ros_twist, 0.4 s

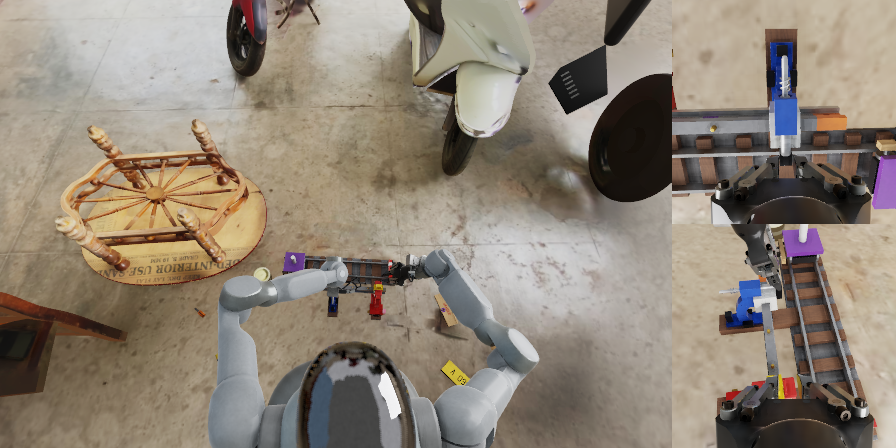R 509 -159 191, 10 57 -82, 99 -17 0, 20. L 533 40 126, 27 0 -96, 5 100 2, 14. Camera 46 17 1541, 47 1 -88, 0 -100 -1

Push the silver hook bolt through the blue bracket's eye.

right_twist: {linear: {x: 0.000, y: 0.000, z: 0.000}, angular: {x: 0.00, y: 0.00, z: 0.00}}
right_gripper: {position: 0.020}
left_twist: {linear: {x: 0.005, y: 0.001, z: 0.005}, angular: {x: 0.00, y: -0.02, z: 0.00}}
left_gripper: {position: 0.026}
